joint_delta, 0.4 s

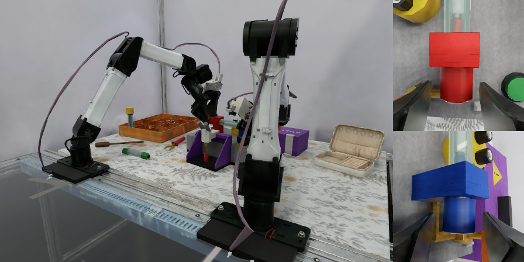R joints 12 92 36 29 -42 -75, 387 -134 116, 52 79 -33, 61 -8 79, 50. L joints -20 124 108 -55 45 72, 416 52 120, -2 -72 -70, -98 14 -11, 49. Camera -482 -471 350, 81 53 -26, 55 -84 -1

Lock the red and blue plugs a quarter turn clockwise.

R500501501501501500459 L499500498503500499460
